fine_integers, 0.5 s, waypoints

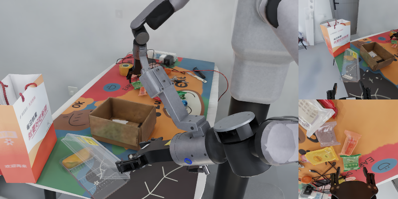R 487 -233 44, 17 -26 -95, 85 53 0, 70. L 268 432 193, 77 -30 -56, -39 -92 -4, 70. Camera 117 814 570, 25 -83 -50, -96 -28 0
48740,-23263,4370,13869,25011,-2125,6975,26772,43164,19291,25900,-5478,13831,7040

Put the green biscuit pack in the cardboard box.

48702,-23502,1340,13717,25111,-2137,7020,26772,43164,19291,25900,-5478,13831,7040
